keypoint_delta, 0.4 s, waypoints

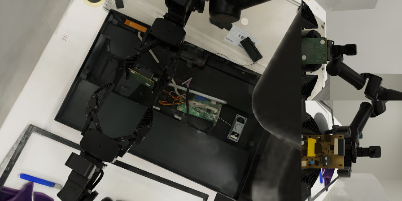R -22 837 196, -47 0 -88, -88 2 47, 63. L -41 788 160, 49 0 87, 87 0 -49, 88. Camera 980, 0 98 18, 100 0 0

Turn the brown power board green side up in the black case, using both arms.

R496511496468467520540465480 L502500499498501503497502501
